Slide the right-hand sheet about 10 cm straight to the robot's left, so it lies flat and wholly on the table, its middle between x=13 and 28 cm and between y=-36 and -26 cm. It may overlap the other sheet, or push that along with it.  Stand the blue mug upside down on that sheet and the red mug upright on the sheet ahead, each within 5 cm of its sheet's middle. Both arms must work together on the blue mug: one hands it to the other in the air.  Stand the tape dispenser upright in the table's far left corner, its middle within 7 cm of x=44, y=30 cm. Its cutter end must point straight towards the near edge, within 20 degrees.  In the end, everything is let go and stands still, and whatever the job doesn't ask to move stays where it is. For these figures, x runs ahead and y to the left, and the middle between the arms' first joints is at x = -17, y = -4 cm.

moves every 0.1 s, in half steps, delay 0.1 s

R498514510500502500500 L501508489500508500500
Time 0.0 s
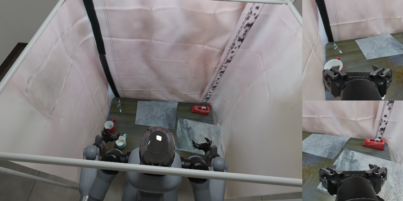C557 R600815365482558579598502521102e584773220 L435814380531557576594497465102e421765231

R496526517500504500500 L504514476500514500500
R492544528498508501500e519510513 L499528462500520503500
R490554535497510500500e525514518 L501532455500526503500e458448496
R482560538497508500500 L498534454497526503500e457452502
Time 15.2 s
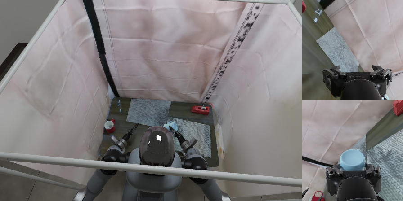C557 R554826391460537584566575499079e615780245 L473822394544530585552415503101e408776247

R562510490499498459490 L431502495501490538500
R559510490501498460490 L432502494500490537500
R562512490499498462490 L432500494501492536500
R562510490499498462490 L431502492502492537500e503478479
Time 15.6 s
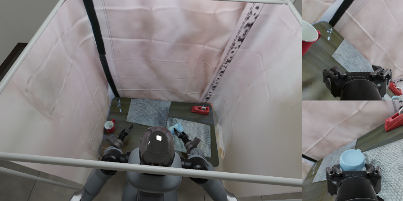C557 R566829388470547583585553500079e622773244 L458824393528540588573432507101e406769243

R565510490499500459490e520472496 L431502492501490538500e507482481
R563512489498500460490e515476496 L430502491500490537500
R559510490499500464490 L432500494502492537500
R559508492500498466490 L432504494502492537500
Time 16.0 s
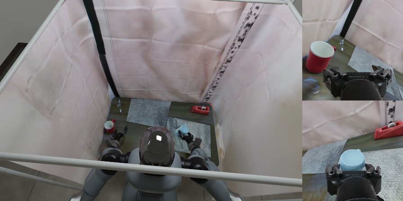C557 R578831386484555582596528501079e626767244 L443825391510544589589456512101e406765240

R553514492500498469490 L437504493501492533500
R549516493500500469490 L441504495500492531500
R539522494500502472490 L446504495500492528500e508502494
R529522494498500476490 L454504494499494524500e510504494
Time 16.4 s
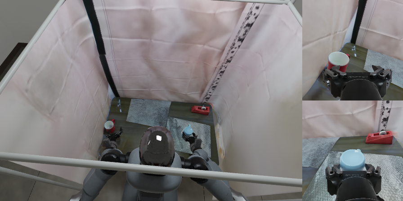C557 R586834385494557582600509502079e629764244 L432825390496544590595475517101e406763239

R519514497498500486490 L474508493499496514500
R515512503 L475506495500496513500
R514518501 L472506495500496516500
R514516501 L476504496499496511500
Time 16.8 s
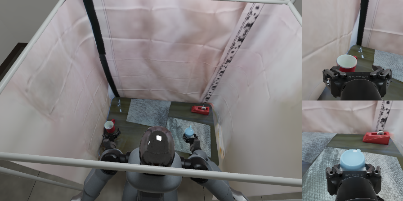C557 R589837384498558581600501502079e629764245 L425826389487543590597487520101e407764238

R511512501 L482504497499496508500
R508508504 L483504498501498510500
R508508504 L486504499499498508500
R508506504 L487502500499498506500
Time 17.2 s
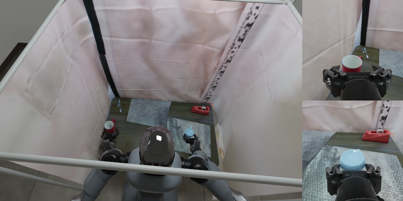C557 R589840383498558581600501502079e629765245 L421826389482542589597494522101e407764238

R507504502e492506496 L489502499499498506500
R505504503e492506496 L487502497501498507500
R508504504 L489502499501498507500
R510504502502502499524 L493502501
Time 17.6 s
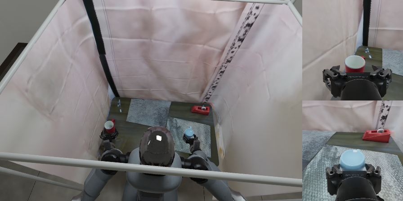C557 R589841384498558582600501502079e628766245 L419826388479541589597498523101e407764238

R508504501502500499524
R507504499499500498521
R509506498499502498507
R508504501
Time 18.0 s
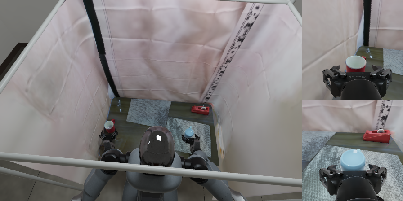C557 R589841384498557582600501502102e628766245 L418826388479540589597499524101e407764239

R506504501
R504504499
hold
hold
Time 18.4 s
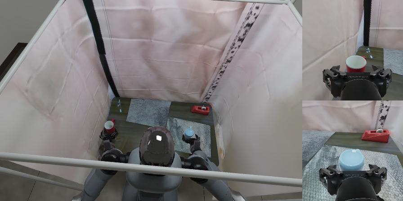C557 R590841384498557582600501502102e628766245 L418827388479540589597499524101e407765239

hold
R500484500 L499512508
R500470500 L498526520
R500446503 L496534527
R500436503 L493538529
R503444513500504503489 L493536526
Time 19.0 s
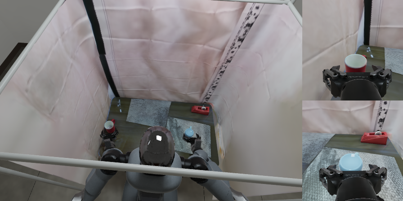C557 R591833384499558582600501501102e629764245 L418832393478540589597499524101e408770243

R508460519497508505489 L494534524
R517474530495518509492 L497528521
R522484539493528514500 L495524519
R522494545491530518500 L496518514
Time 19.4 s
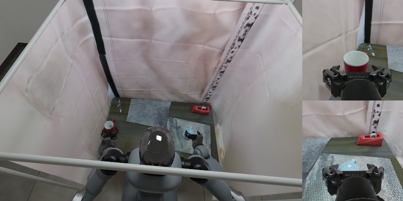C557 R595829388506563578599507487091e627770248 L417838398478540589597499524101e408775247

R523496549490530519500e484568563 L496516511
R527498551491532518500e495558575 L499510508499502498460
R528498552492530515500 L499504506499502498460
R525502549488530517500 L498500504500500500460
